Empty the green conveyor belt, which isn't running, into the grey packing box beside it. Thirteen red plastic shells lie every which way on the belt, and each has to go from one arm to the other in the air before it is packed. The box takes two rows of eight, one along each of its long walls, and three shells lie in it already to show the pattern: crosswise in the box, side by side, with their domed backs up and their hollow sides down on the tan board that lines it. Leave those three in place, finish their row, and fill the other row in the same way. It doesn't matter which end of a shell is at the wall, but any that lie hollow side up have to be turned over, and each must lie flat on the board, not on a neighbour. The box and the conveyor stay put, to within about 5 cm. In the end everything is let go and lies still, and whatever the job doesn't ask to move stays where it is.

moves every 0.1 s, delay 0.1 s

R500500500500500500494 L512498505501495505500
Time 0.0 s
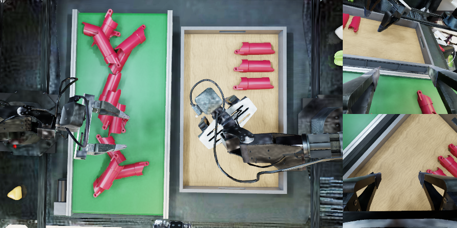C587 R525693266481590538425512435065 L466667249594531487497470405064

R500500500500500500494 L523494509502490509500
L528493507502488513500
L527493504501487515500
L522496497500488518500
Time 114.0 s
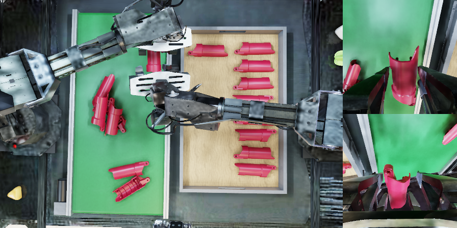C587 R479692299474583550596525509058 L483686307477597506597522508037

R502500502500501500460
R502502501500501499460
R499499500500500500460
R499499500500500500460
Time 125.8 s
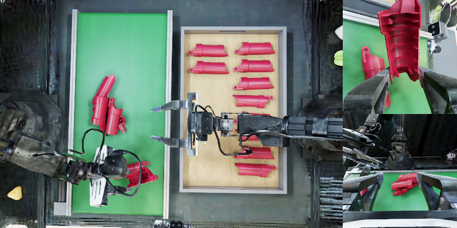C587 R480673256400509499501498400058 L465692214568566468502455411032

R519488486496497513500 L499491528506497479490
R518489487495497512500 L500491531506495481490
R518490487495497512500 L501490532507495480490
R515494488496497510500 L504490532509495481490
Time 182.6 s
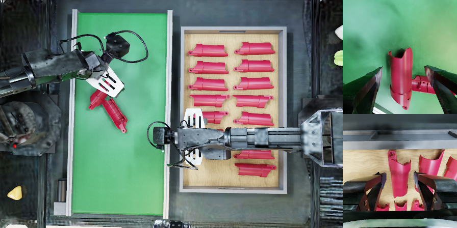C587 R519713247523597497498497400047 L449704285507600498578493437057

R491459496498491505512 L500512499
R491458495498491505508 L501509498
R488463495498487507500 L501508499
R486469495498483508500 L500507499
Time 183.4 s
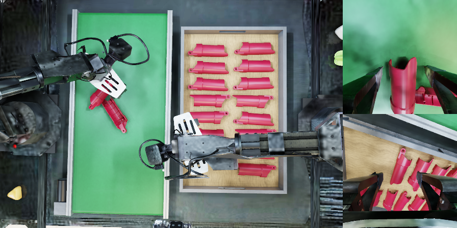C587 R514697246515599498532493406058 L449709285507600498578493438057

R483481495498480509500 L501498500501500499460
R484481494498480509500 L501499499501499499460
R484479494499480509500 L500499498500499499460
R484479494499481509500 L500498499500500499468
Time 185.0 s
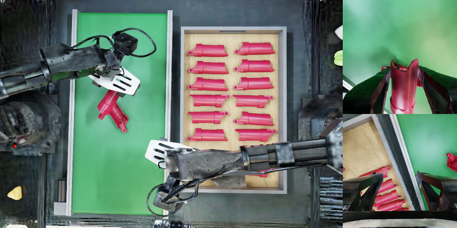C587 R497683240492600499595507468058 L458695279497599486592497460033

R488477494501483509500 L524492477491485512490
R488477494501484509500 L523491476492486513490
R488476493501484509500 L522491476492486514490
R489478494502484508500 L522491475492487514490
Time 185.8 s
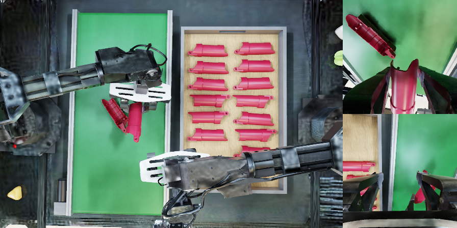C587 R490676237482598498598518510058 L471693265473589463596527496033

R490482497502486507500 L512492474496490519490
R489486499502488507500 L511492475497491519490
R489489502501491506500 L510491477498493517490
R490492502501494505500 L508492483499495513490
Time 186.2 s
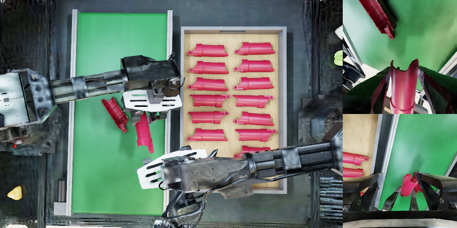C587 R487673236478597498594522527058 L474692257459580456587549508033

R490496505500498504500 L506493488499497508490
R490500509 L504494492499498505490
R491501510 L504495494500499504490
R492503511 L503495494500499504490
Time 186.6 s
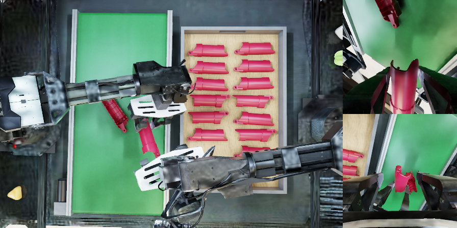C587 R485673237475597498592525532058 L476691253453575453581558511033

R493504509 L503495494500499503490
R493505509499500501500 L503494494500499502490
R493506509 L503495494500499503490
R495505508 L502495495
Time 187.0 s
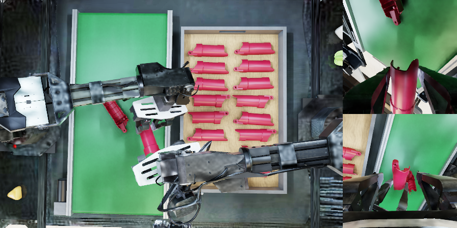C587 R483674239474597497591526532058 L476691252451573453578561513033

R496504506 L502495496
R497502504 L502496497
R498501503 L501496497
R498500504 L501496498
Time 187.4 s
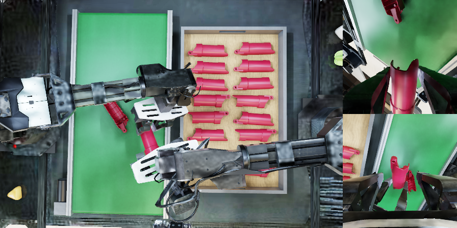C587 R482675240474596497591526532058 L476691251450572453577562513033

R498500503 L501496497
R498500504 L501496498
R499501502 L501497499
L501498500
hold
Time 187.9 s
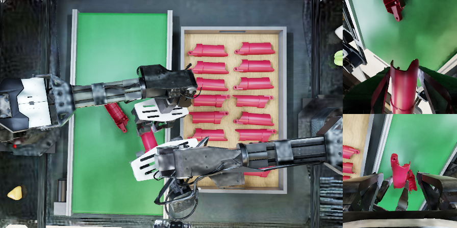C587 R482675240474597497591526531058 L477690251449572453577562513033

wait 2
R496514500499503498500
R493529500497506497500
R494526499497505497500
R496523500498504498500
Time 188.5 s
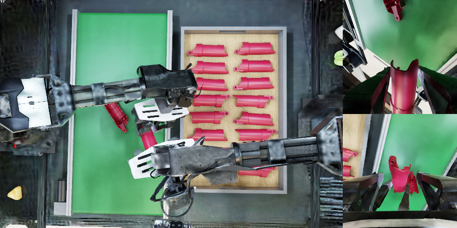C587 R480680240475597496593525528058 L477690251449572453577562513033

R498525499499502498500
R498523498
R499520498
R497508498500501500500
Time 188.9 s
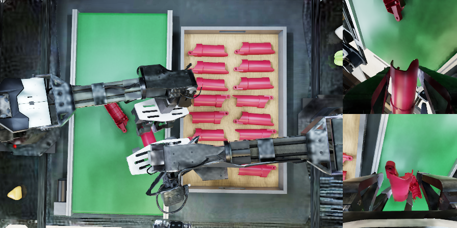C587 R479687240476597495593524527058 L477690251449572453577562513033

R497499498500501501500
R498497498
R499497499
R499497499
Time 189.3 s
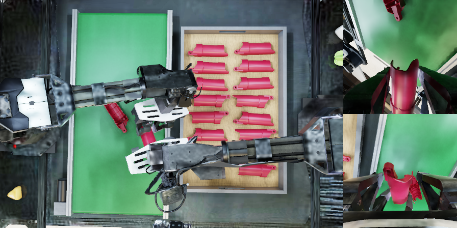C587 R478689240476597495593525526058 L477690251449572453577562513033

R499497499
R499497499
R500497499
R500499498500500500460
R500499499500500501460
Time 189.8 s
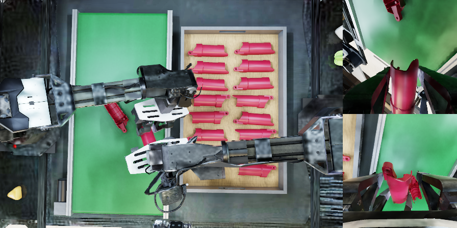C587 R478688240475597496593525526052 L477690251449572453577562513033

R500499500500500500460
R500499498500500501461
R499499498500500501461
R500499500500500501461
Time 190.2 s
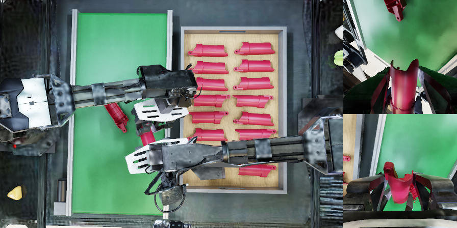C587 R478688240476597496593525526039 L477690251449572453577563512033

L501500500500500500533
L501500500500500500533
R499501487 L505493510500500500527
R500504474499501499490 L507488520500499500508
R509511468497508495490 L501487519505498501500
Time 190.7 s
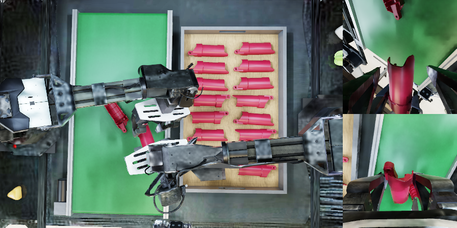C587 R477688239474596496593526525039 L478688251450573453578562512063

R518516467496514491490 L494489515510496501500
R524516473496518489490 L489493505514495499500
R526515476496519488490 L485496499516495497500
R526513477497520488490 L483500496516496496500
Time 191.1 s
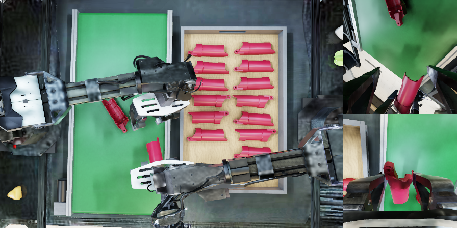C587 R483691228480598495598520506039 L477685256453578459577559524064

R526511477497520489490 L482503495516497496500
R527512480498520489490 L482504498515497496500
R526512483499520489490 L482504499515497496500
R524510489500520489490 L482504500514497495500
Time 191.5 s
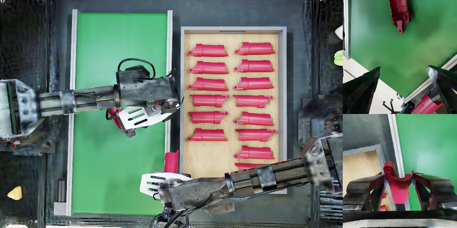C587 R492695221491599495597508479039 L473685255461588472579548539064

R523509493500520489490 L482504501513498495500
R523509497501520489490 L483505501512498495500
R521510500502521489490 L484506502512498495500
R519509505502521490490 L485506503511499495500
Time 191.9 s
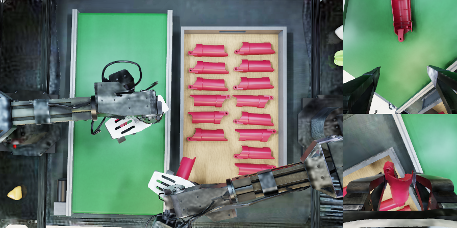C587 R500697218501600496589498454039 L468685255469594484580535549064

R518509509503521490490 L487506504510499494500
R517508511503521490490 L488507504510499494500
R516507513503521490490 L487506504510499495500
R515507517504521490490 L488506504509500495500
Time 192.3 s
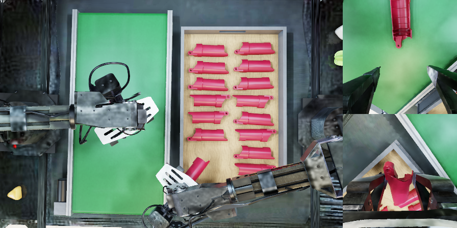C587 R507699220509600498573492432039 L465685256478597495581521555064

R514507520504522489490 L487507504508501495500
R514507520504522489490 L488508504507501496500
R514508520504521489490 L488507504507500496500
R515508520505521489490 L488508504506500497500
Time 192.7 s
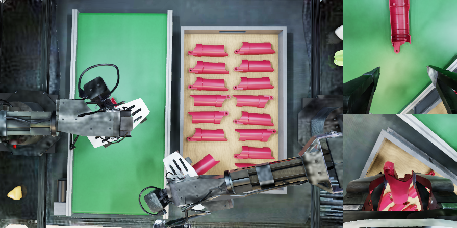C587 R512699224518598498551489414039 L462685257487599503582509557064

R515508519506521489490 L489507504506501497500
R516507518506521489490 L490507504505502498500
R516507518506521489490 L491507503505502498500
R516508518506521489490 L492508503504501499500
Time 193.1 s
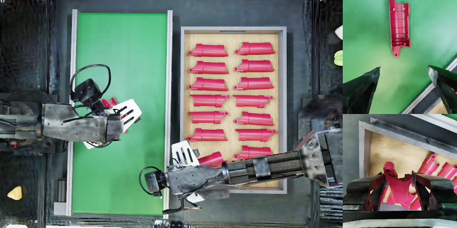C587 R516699229527596498525491404039 L459685258493599508582501558064

R515509518506520489490 L493507503504501500500
R512521515505515491490 L493507503503501501500
R509529512504511493490 L494507502502502501500
R507528507502507495490 L495507502502502501500
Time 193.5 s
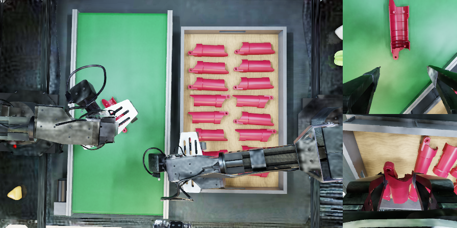C587 R520702233535594497503496400039 L458685258496599511581497558064

R504526505501503496490 L495507501502502502500
R503523504501501497490 L495507501502502502500
R503521504501501497490 L495507502502501502500
R503518504 L496506501
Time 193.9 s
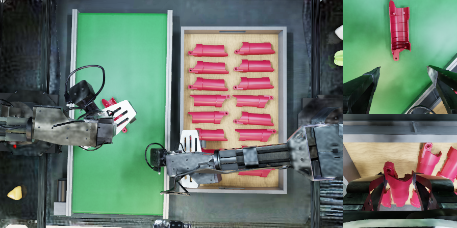C587 R521710233536593497499497400039 L457686259497599512582496558064

R502516504 L498504501
R503512504 L498503500
R502511504
R500511504
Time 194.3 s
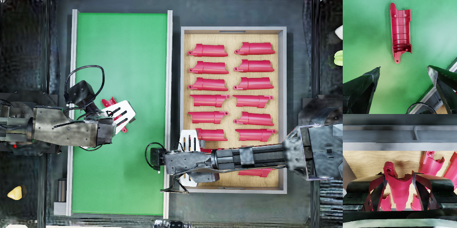C587 R520713233537593497499497400039 L457687259496599513582496557064

R499511503
R497510503500500499490
R496507503
R498504504
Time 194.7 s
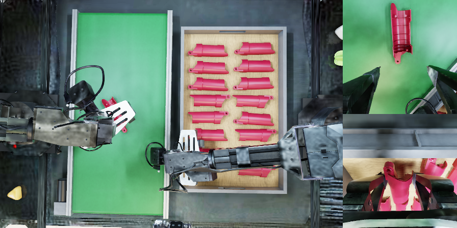C587 R520716233538593497499497400039 L456687259496599513582496557064

R498502504
R499501503
R499501504
R499502504
R500502503
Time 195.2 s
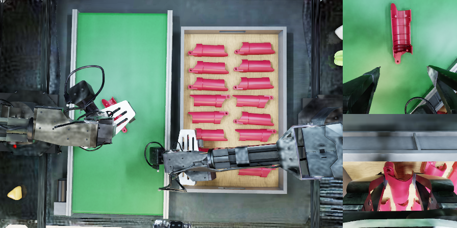C587 R520716233537593497498497400039 L456687259496599513582496557064

hold
hold
hold
hold
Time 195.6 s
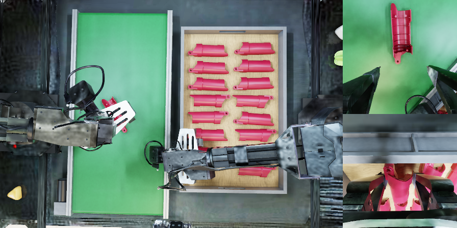C587 R520717234538593497498497400039 L456687259496599513582496557064

R500500500500500500514 L500511501500500493500
R501499500500500500507 L500522501499500486500
R500498500500500500505 L500529502499500483500
R500497500 L501532503499500483500
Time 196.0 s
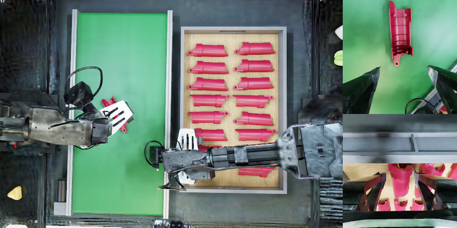C587 R520717234538592497498497400047 L456692259505599512581489557064

R499484500500500501500 L503533504499500490500
R498469500 L503532504499500495500
R495458499498499506513 L503526505
R494451499497498511513 L502520506
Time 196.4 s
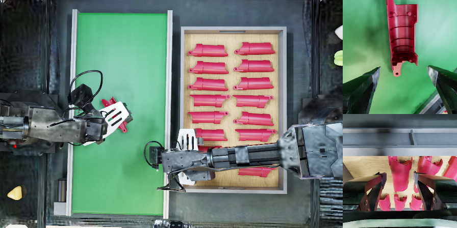C587 R520712234539592497499497400048 L457703259517598511580480556064

R495462499497498510508 L501512506
R495474499496498513500 L500509505
R495483498495496516500 L500508504
R492487499495496519500 L501504502
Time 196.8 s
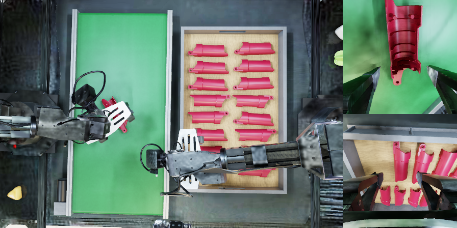C587 R517701234526596495503494400058 L457707259517598511580480556064

R489489498495496520500 L501499501500500499500
R486494499496496521500 L500498501
R483497498496496522500 L500499502
R481500499497496521500 L500499502
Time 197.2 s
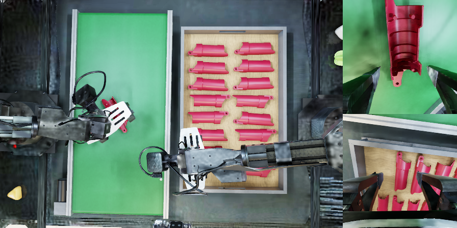C587 R512700233503599490511490401058 L457707259517598511580480557064

R480503500497497521500 L500498501
R479505501497497521500 L500499502
R478505502498497521500
R478506504499498521500 L500499502500500500460
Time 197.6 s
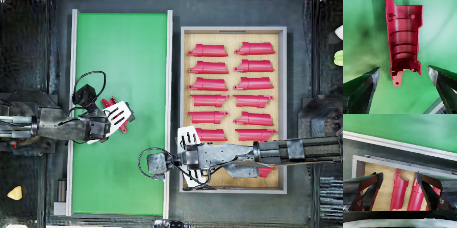C587 R503702234479597486519491402058 L457707259518598511580480557064

R478507505500498520500 L500499502500500500460
R479510506501498519500 L500500501500500500460
R480512507502499519500 L501500501500499500463
R482512508502500518500 L500500500500500500463
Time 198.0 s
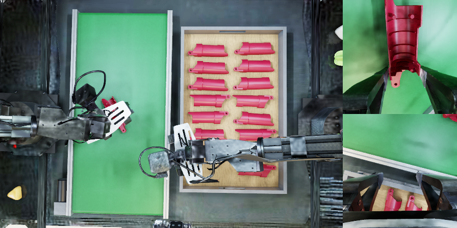C587 R494705235457589486525497403058 L457707259518598511580479556038

R484511510503500518500 L500500500500500500463
R487511511504500517500 L504486500500500498490
R489509512504501516500 L508471499500500497490
R493508509503501511500 L511470499500500496490
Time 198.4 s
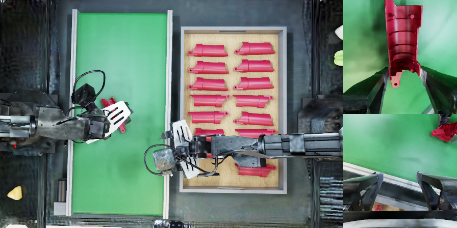C587 R487707238438578488526507404058 L457705260518598511580479557038

R495507510503501511500 L514472491497501491490
R496506513505501513500 L517473483495502487490
R496505516506502515500 L521479477492503482490
R497504516506502515500 L523487474491503480490
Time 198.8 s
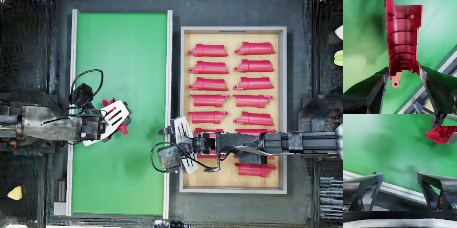C587 R483707242426567492525517405058 L461696257528596507577473558038

R500501517506503514500 L524491474491502479490
R502500518507503514500 L523491475491502479490
R504499518508503514500 L523487477491501479490
R506499517508503513500 L521485479492500479490
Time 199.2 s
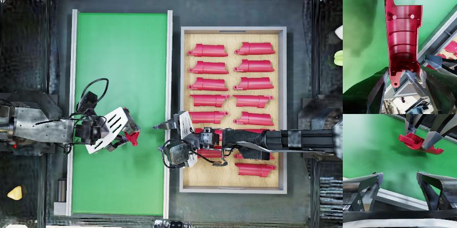C587 R481705248415552499519529406058 L469693250551586497570461561038

R508497517508504513500 L519481482492499478490
R509497517508504512500 L518479483492499478490
R510495516508504512500 L516477486492498478490
R511493517508504512500 L514475488492497478490
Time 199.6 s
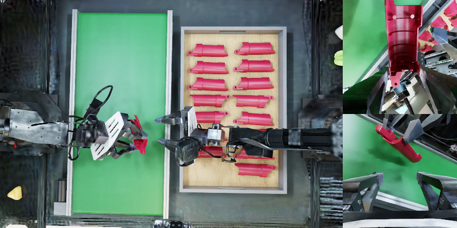C587 R482701254407536506510542410058 L475687245571570491557451566038

R511491515508504512500 L511473491492496478490
R511489515508504512500 L509473494493496479490
R510487513508504511500 L506474499493495480490
R510488511508504510500 L505474502494494480490
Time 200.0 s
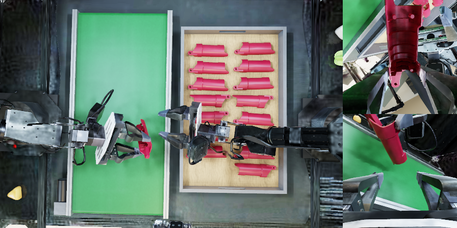C587 R483695259403520513499552415058 L478678244587549490540445573038

R506486505506504508500 L502472504494494479490
R502485501505503505500 L499472505495494480490
R495484493502502502500 L497473506496494482490
R490477485 L495477505496495485490
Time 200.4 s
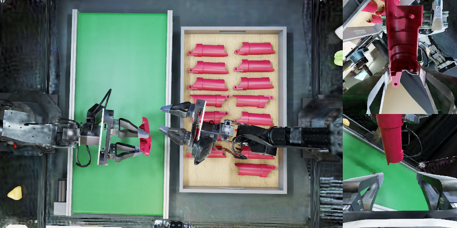C587 R484689262402511519491559420058 L478670247596527495520443579038

R491482486 L497486501498498490490
R496490491 L499493498499500495490
R499495497 L500498497
R500496498 L500500496
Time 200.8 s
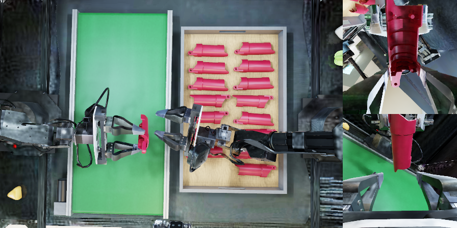C587 R481685259402510519491559420058 L477665249599517498511443581038

R501496497 L500499496
R500496497 L501498496
R501498498 L501499496
L501499497
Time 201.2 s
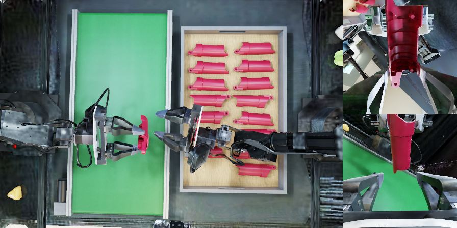C587 R481685259402510519490559420058 L477665248599517498512443581038

hold
hold
hold
hold
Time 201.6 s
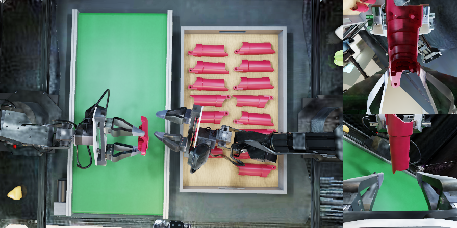C587 R481684258402509519490558419058 L477665248599516497512443581038

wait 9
R491504502501505501500
R482508504501510502500
R473505502502509502500
R470499502501506502500
R475496505501504501500
